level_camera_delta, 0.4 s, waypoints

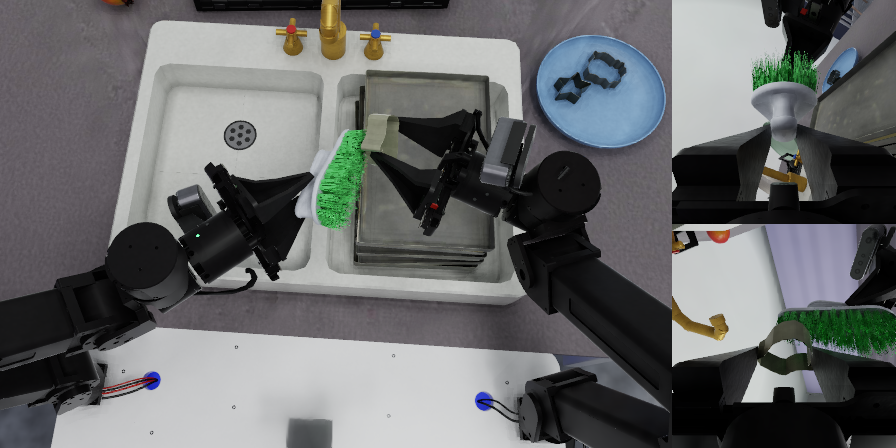R 63 575 286, -90 -8 42, -39 -24 -89, 52. L -28 578 231, 81 1 59, 25 89 -37, 23. Camera 816, 1 95 31, 100 -1 0

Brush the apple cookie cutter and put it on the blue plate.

R500500500500500500459 L508497498500499500477
